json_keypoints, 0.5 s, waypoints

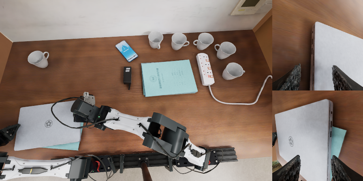R 230 301 73, 20 68 -70, 6 -72 -69, 44. L 195 640 38, 76 -29 -58, 4 -87 49, 46. Camera 66 25 789, 36 -2 -93, -6 -100 -1
{"right": {"points": [206.2, 219.0, 157.5, 228.1, 324.0, 95.0, 231.7, 278.1, 51.3]}, "left": {"points": [103.9, 674.5, 108.2, 196.3, 611.0, 54.1, 193.5, 668.7, 22.0]}}

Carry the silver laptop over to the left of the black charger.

{"right": {"points": [205.6, 223.5, 122.9, 227.0, 326.1, 56.7, 230.2, 280.0, 15.3]}, "left": {"points": [95.9, 659.9, 104.1, 187.7, 600.9, 44.2, 183.6, 660.3, 15.8]}}
